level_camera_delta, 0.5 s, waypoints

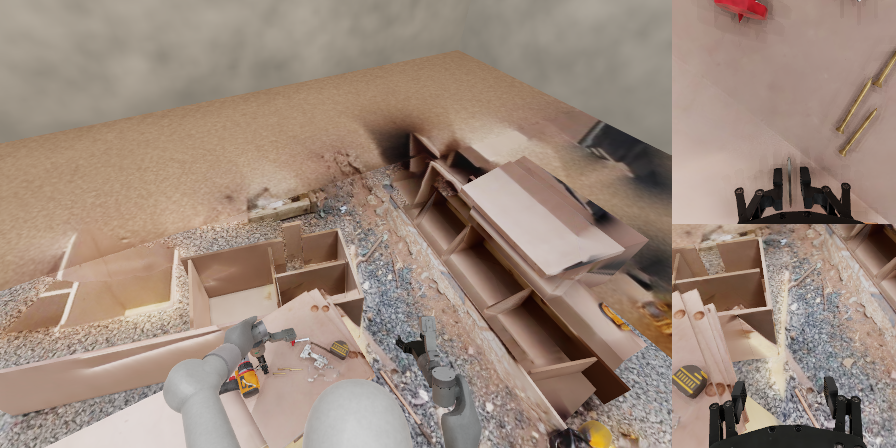R 272 1099 530, -11 58 81, 99 0 13, 70. L -260 1350 537, 0 100 0, 51 0 -86, 16. Camera 1403, 1 72 69, 100 -2 0

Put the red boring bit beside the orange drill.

L515461511504469497501
